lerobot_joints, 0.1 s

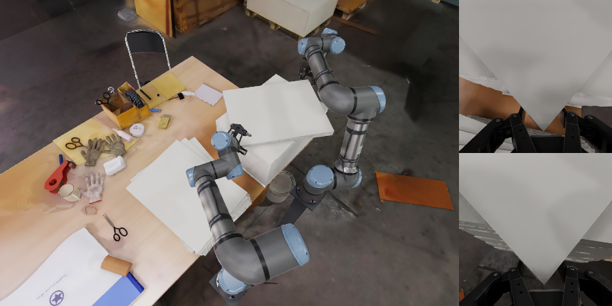R joints -130 -115 -65 -113 108 -144, 395 -724 279, -9 48 -87, 99 17 -1, 59. L joints -115 -89 -110 -52 67 50, 389 -123 278, 12 -49 -87, -98 -19 -3, 58. Camera -55 401 1351, 36 -38 -85, -72 -69 0
{"right_j1.pos": -130.5, "right_j2.pos": -115.3, "right_j3.pos": -65.4, "right_j4.pos": -112.9, "right_j5.pos": 108.1, "right_j6.pos": -144.3, "right_grip.pos": 67, "left_j1.pos": -114.8, "left_j2.pos": -88.5, "left_j3.pos": -109.5, "left_j4.pos": -52.1, "left_j5.pos": 67.1, "left_j6.pos": 50.2, "left_grip.pos": 66}

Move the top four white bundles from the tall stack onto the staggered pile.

{"right_j1.pos": -130.1, "right_j2.pos": -114.9, "right_j3.pos": -65.3, "right_j4.pos": -113.6, "right_j5.pos": 108.6, "right_j6.pos": -144.1, "right_grip.pos": 67, "left_j1.pos": -115.2, "left_j2.pos": -88.7, "left_j3.pos": -108.7, "left_j4.pos": -52.5, "left_j5.pos": 66.7, "left_j6.pos": 50.1, "left_grip.pos": 66}
